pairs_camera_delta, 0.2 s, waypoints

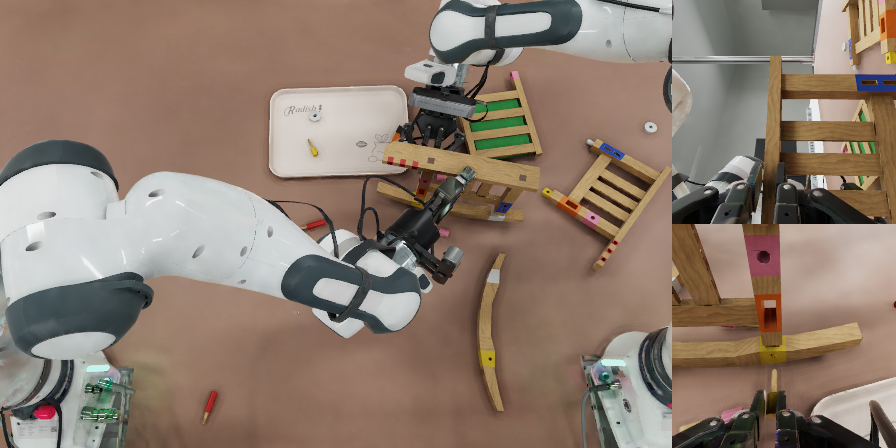R 186 -120 1107, -16 89 42, -97 -21 8, 11. L 226 -82 924, 68 -70 22, 3 34 94, 12. Camera 1034, -2 -35 -94

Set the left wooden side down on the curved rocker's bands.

R: position x=+0 y=+0 z=+0 rotation rx=+0.0 ry=+0.0 rz=+0.0 grip=-11 | L: position x=+1 y=+3 z=+9 rotation rx=-0.1 ry=+0.1 rz=+0.0 grip=-12
